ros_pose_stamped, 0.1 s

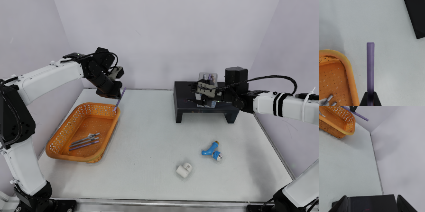R 387 -115 261, 47 84 -29, 70 -14 70, 59. L 403 201 214, 38 -29 -88, -31 -93 17, 7. Camera -169 10 668, 75 1 -66, 2 -100 1
right_pose: {position: {x: 0.3874, y: -0.1151, z: 0.2608}, orientation: {x: -0.471, y: -0.652, z: -0.591, w: 0.069}}
right_gripper: {position: 0.0592}
left_pose: {position: {x: 0.4029, y: 0.2015, z: 0.2143}, orientation: {x: 0.959, y: -0.136, z: 0.217, w: 0.120}}
left_gripper: {position: 0.0073}

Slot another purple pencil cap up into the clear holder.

right_pose: {position: {x: 0.3413, y: -0.0643, z: 0.2689}, orientation: {x: -0.293, y: -0.719, z: -0.628, w: -0.057}}
right_gripper: {position: 0.0595}
left_pose: {position: {x: 0.3753, y: 0.1134, z: 0.2403}, orientation: {x: 0.958, y: -0.003, z: 0.149, w: 0.243}}
left_gripper: {position: 0.0000}
